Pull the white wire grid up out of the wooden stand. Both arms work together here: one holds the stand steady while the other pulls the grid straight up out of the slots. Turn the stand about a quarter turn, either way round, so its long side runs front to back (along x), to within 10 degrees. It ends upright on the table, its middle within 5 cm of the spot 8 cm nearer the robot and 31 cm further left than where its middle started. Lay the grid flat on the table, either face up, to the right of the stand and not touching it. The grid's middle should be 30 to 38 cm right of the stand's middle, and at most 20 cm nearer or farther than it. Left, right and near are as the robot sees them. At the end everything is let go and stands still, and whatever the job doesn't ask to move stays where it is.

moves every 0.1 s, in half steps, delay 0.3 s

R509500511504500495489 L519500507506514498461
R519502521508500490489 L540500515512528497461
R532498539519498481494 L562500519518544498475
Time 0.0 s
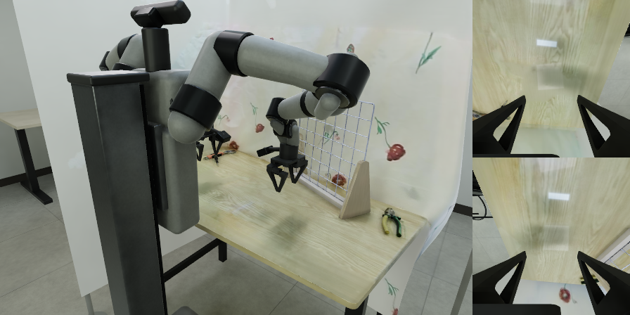C520 R540604464499600497566503575089e548515391 L472602525502600500436501423089e396515520

R540494548526498474500 L574500519519552497495
R544492550529500472500e502500511 L582500523521556496500e552494514
R542490554533500469500e503502515 L586500526524558496500e554494513
R546486556534498468500 L591494530527560494500
R544484557536498467500 L592492524525560494500
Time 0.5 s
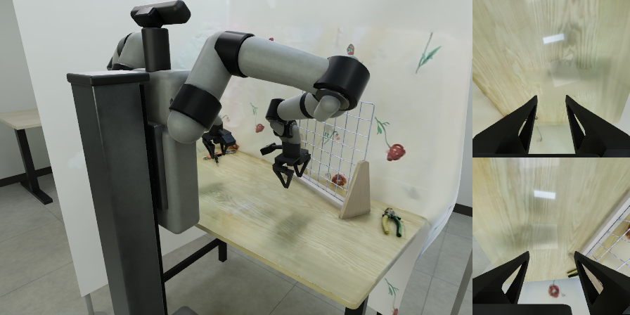C520 R548603474517598514564478574078e548517392 L485603530505599514412511454048e402516522

R545488552536500467500 L587498525523558495500
R541490549536500467500 L588500526523558495500
R543484548539498465500 L589500524525560494500
R541484545542498466500e505538511 L593494523525560494500
R536486541543498467500e502544511 L591496523523560495500
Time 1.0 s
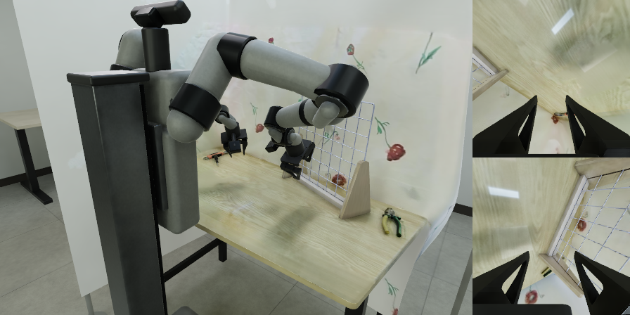C520 R560597488543578545549438561078e549522394 L505604538519594529402517509048e414517525

R530484540543498470500 L591496523523558495500
R528486539541498471500 L590496521523558495500
R531484537542500468500 L592496517523560495500
R527486535539498472500e483606492 L589496516523558495500
R518494529535498477500 L585496514520554494500
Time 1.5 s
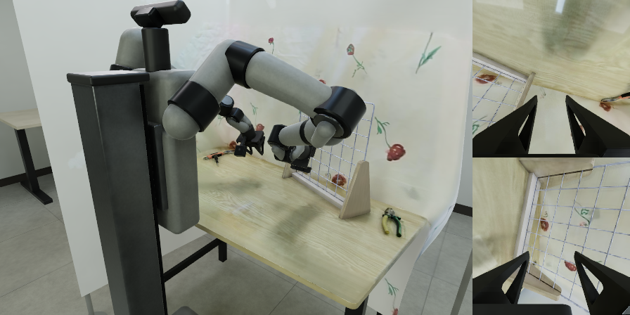C520 R571590500561539569524408530078e549535395 L526605546539586533422512561048e428520526

R510512512525500487500 L574496507516546495500
R502518511518500491500 L563496505514538496500
R502508503510500494500 L536500496506522498500
R497508499 L516498492499506498500
L506498491
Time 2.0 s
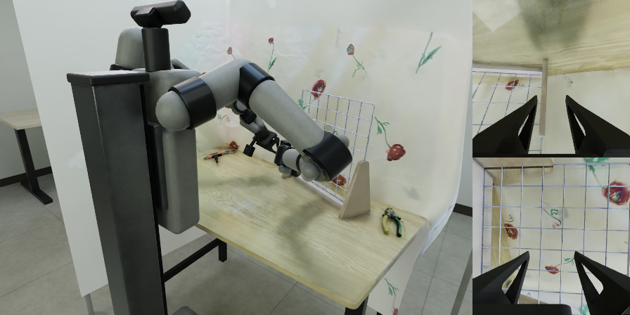C520 R577585507564504576503400503078e546553394 L544605552555579527457499590048e442523524

L504498495
L504498495
L506498494
L502500496
L502502496
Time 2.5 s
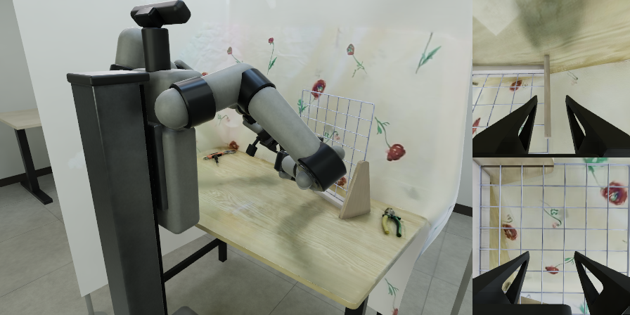C520 R577586507564502577502400502078e544558394 L545605552555579526459498591048e445524524

L501502497
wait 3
R506500520 L520504501
R512498537 L541510505
R518498543 L551514505
R519494537e484538520 L544518502
R518498529e479542511 L534516502
